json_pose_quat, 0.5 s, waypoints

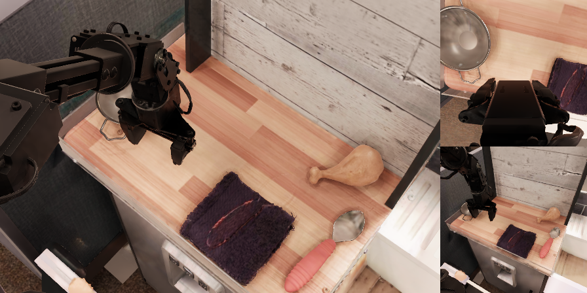R 249 108 67, 2 1 -100, 24 -97 -1, 51. Camera 42 -173 619, 39 35 -85, 66 -75 0
{"arm": {"position": [0.249, 0.108, 0.067], "rotation": [0.004, -0.993, -0.119, -0.008], "gripper": 0.051}}

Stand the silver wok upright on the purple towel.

{"arm": {"position": [0.240, 0.183, 0.066], "rotation": [0.003, -0.983, -0.182, -0.004]}}
